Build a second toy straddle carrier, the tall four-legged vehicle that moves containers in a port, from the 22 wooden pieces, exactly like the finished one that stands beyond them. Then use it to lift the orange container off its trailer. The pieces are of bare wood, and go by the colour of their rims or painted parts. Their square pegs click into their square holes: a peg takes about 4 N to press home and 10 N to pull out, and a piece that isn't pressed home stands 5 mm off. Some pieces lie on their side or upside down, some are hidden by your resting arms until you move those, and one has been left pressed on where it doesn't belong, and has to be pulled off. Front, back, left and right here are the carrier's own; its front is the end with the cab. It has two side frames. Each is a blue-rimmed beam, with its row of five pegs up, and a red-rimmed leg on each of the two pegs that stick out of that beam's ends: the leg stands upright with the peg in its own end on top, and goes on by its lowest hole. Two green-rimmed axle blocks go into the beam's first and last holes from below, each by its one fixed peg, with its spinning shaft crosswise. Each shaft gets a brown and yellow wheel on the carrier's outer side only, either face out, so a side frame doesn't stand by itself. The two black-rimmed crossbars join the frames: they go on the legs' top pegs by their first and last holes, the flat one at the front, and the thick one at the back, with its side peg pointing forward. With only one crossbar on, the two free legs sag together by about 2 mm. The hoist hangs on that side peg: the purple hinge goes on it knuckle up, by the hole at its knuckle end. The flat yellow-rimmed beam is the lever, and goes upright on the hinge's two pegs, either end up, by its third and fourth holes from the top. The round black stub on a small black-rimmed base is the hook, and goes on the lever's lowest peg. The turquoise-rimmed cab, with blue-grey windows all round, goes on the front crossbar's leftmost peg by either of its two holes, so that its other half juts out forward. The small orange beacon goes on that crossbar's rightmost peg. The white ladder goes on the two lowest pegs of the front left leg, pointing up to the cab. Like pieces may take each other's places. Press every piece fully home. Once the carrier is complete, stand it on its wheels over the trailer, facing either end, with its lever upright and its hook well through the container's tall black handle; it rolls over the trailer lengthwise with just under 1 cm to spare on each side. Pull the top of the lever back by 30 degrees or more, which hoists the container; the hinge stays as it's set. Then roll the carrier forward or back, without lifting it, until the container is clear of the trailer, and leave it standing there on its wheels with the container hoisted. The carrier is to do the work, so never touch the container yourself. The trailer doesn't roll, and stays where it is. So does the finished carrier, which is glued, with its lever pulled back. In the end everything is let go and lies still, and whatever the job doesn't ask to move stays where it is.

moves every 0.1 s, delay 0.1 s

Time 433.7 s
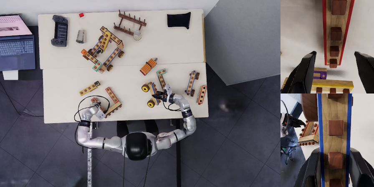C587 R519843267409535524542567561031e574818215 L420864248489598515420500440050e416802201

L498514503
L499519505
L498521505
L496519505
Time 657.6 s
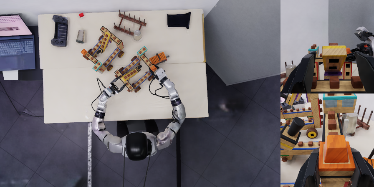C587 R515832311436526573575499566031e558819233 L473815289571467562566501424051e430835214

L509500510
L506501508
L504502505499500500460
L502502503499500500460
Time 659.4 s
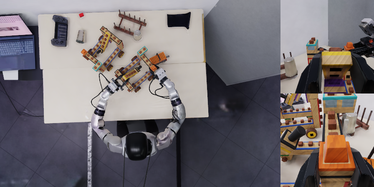C587 R515832311437526573575499566031e558819233 L478814294575490565565501424031e429826220

L508501507487499514490
L507501507487500514490
L507502507487500514490
L507502507486500513490
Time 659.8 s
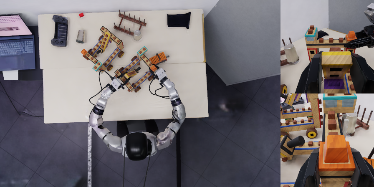C587 R515832311437526573575499566031e558819233 L481814296575515565565501424031e430817224

L506504507486499513490
L506503507486499513490
L506504506487499513490
L506505506488500512490
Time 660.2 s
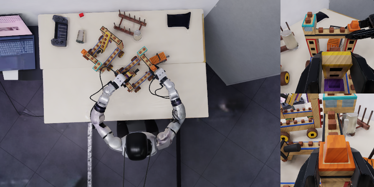C587 R515832311436526573575499566031e558819233 L483815298569538561566500425031e435807229

L505504506490500510490
L504503505491500509490
L503502504494500507490
L502502503495500505490
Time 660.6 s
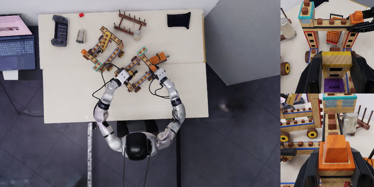C587 R515832311436526573575499566031e558819233 L485816299564553556566500425031e441801233

L501500502498500503490
hold
L500499500501500499490
L499498500503500497490
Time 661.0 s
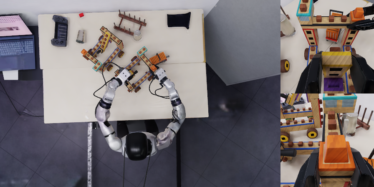C587 R515832311436526573575499566031e558819233 L485816300563555555566499425031e443799233

L500498500503500497490
hold
hold
hold
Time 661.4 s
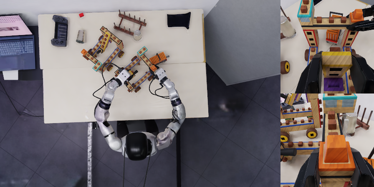C587 R515832311437526573575499566031e558819233 L485816299564553556566500425031e441800233

hold
L500500501500500500521
L500500501500500500521
L500500500500500500517
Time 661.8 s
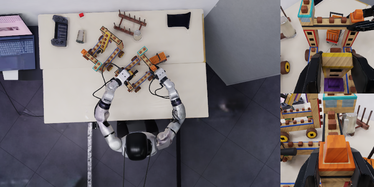C587 R515832311437526573575499566031e558819233 L485816300564552556566499425049e441800233

hold
L502499499
L502498499
L501498500
L496494495
L491490491
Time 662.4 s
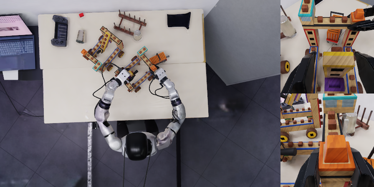C587 R515832311437526573575499566031e558819233 L484816299564552556566500425051e440800232

L483485482
L478480476
L470477464501501498500
L467476454502502496500
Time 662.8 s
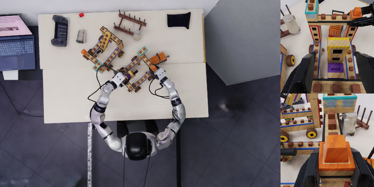C587 R515832311437526573575499566031e558819233 L472809290563552558568501426051e430799224

L467480446503503495500
L469484443504503494500
L481505445506504493500
L491522449509505491500
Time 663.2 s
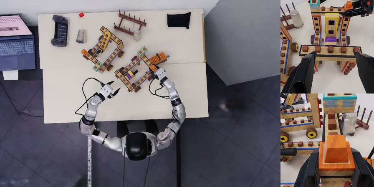C587 R515832311437526573575499566031e558819233 L458811272565547560569498427051e419799206

L512537465510506490500
L529536482514506489500
L539535501515505489500
L533545512510501493500
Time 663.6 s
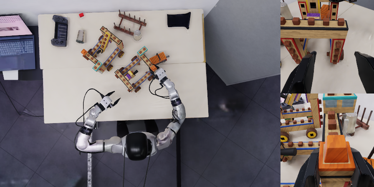C587 R515832311437526573575499566031e558819233 L464825265572534561565498424051e415804195

L529548516506500497500
L521550515503498500500
L511539514502497502500
L507530510501498502500
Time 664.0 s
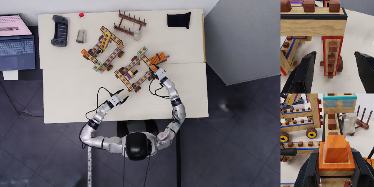C587 R515832311437526573575499566031e558819233 L476841270574526562564498423051e417819202

L501518505
L498509502
L496504501
L497503500
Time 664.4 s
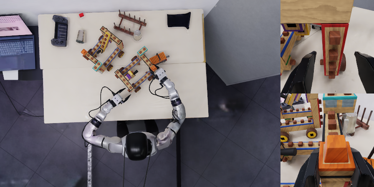C587 R515832311437526573575499566031e558819233 L477844271574527562565500424051e418823203

L498503500
L498502500
L498502500
L498501500
hold
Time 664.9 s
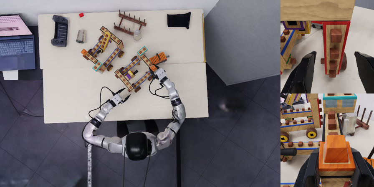C587 R515832311437526573575499566031e558819233 L476845271573527562565499424051e418824204

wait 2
L502500502
L505501505501501500500
L510503510
L514506512
L515508512
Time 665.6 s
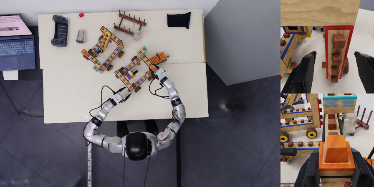C587 R515832311437526573575499566031e558819233 L479845274574525562564500423051e420825206

L513509512
L510508509
L508506506
L504503503500500501460
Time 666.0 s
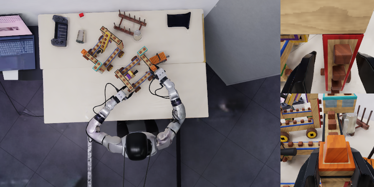C587 R515832311437526573575499566031e558819233 L483847278574526562565500424051e423828210

L503502501500500500460
L502501500500501500463
L501501501500500500470
L501501501500500501470
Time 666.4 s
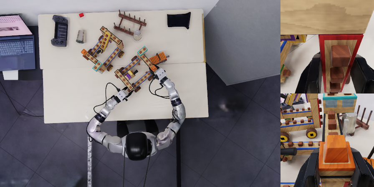C587 R515832311437526573575499566031e558819233 L484847278574526562564500423032e423828210

L501501501500500501469
hold
hold
hold
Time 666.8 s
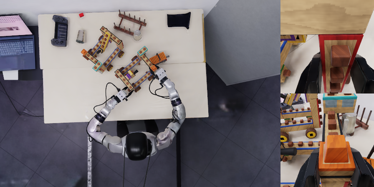C587 R516832311437526573576499565031e558819233 L484847278574527562564500423032e424828211

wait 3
R501499501 L501500502
R503499502500501500490 L501499504500502500490
R505498503501503500490 L502499508500504500490
R506497504501504500490 L501498510500505500490
R507497504501505501490 L501497511500505500490
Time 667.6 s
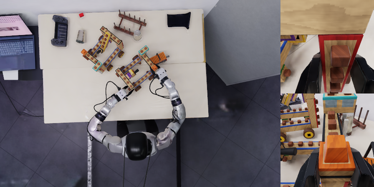C587 R518832313440526576578498562031e559819233 L485847281577527558561500420032e425828214

R508496505500505501490 L501497511500505499490
R508496505500506501490 L501497512500506499490
R509497505500506501490 L501497513501506499490
R508496504501506501490 L500497512501506499490
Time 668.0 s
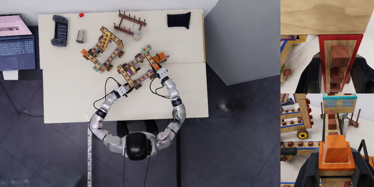C587 R521832314446526580583499556031e559819233 L486847285581527553555500416031e428828218

R506496503501505501490 L500497511501505499490
R504496502501504501490 L499497508500504499490
R503496502 L499497506
R501496501 L499497504
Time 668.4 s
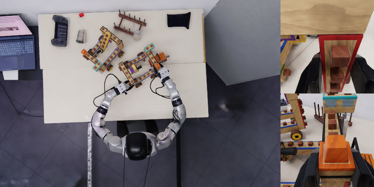C587 R523832315450526583585499552031e559819233 L486847287583527549551500414031e431828220

R500496501 L499497502
R499496501 L499497502
R499496501 L499497501
R499496501 L499497501
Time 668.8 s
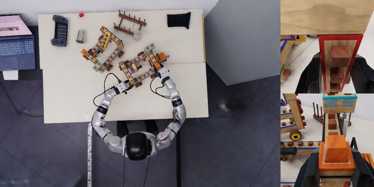C587 R523832315450526583585499552031e559819233 L486847287583527548550500414031e431828221

R499496500 L499498501
R499497500 L499498501
R499497500 L499498501
R499497500 L499498501
R499497500 L499498501
R499497500 L499498501
R499498500
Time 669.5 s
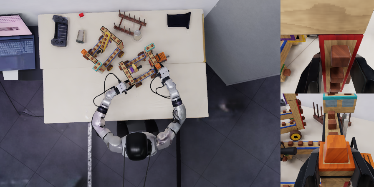C587 R523832315450526583585499552031e559819233 L486847287583527548550499414031e431828221

R499498500
R499498500
R500498500
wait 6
R500498501 L501499501501501500490
R501498502501501500490 L501499503
R502498503 L501499504
R503497504501502499490 L502499505501502500490
R504497504501503499490 L503499506
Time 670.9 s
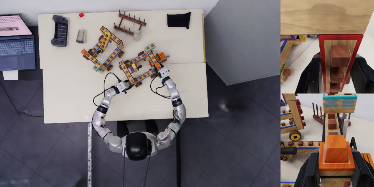C587 R524832315451526583586499551031e559819233 L486847288584527547549499413031e432828222

R505497505 L504499507501502500490
R508497505 L507499507
R510497506501502499490 L509499508501502500490
R511497506501502500490 L510499507
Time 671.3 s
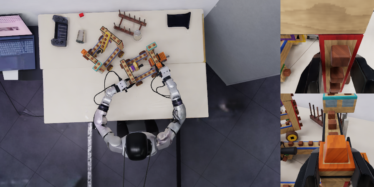C587 R526832317453526584587499549031e559819233 L488847291585527545547499412032e435827225

R512497505 L511499507501502500490
R512497505501502499490 L511499507
R512497506 L511500508501502500490
R512497506501502499490 L511499507
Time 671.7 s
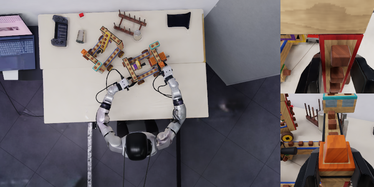C587 R531832318455526585588499547031e559818233 L492847293586526543545499411032e440827228

R512498506 L511500507501502501490
R511498505 L511499507
R512497506 L511500507
R511497506501501499490 L511500506
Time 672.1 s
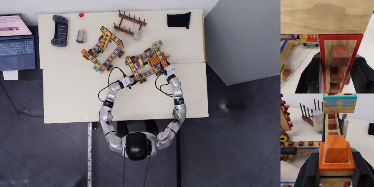C587 R535832320456526586589500546031e558817234 L495847295587526542544499410032e444826230

R511497506 L511500506
R511497506 L512500506501501501490
R512498506 L512500506
R511498505 L510500506
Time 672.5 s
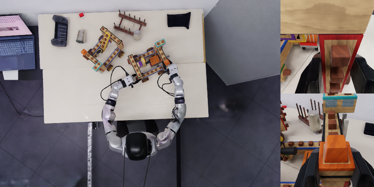C587 R539832322457526586589500545031e557816235 L500847298587526541543499410032e449825233

R509497505 L509500505
R506497504501501499490 L507500504
R505498503 L506500503
R502497502 L504500502
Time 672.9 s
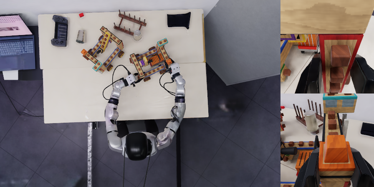C587 R542832323457526587590500544031e555815236 L502847299587526541543499410032e453824234

R501497502 L503500501
R500497502 L502499500
R500497502
R500497501 L502499500
